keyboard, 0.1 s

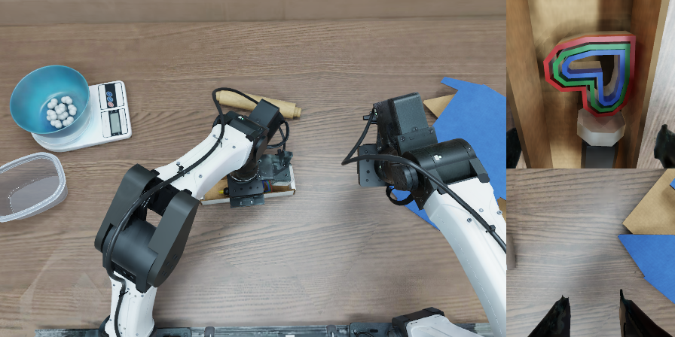R 211 707 279, -1 92 40, 100 0 3, 29. L -29 872 292, -1 100 -2, 13 -2 -99, 77. Camera 900, -1 93 36, 100 1 0

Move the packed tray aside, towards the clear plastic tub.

L> x7
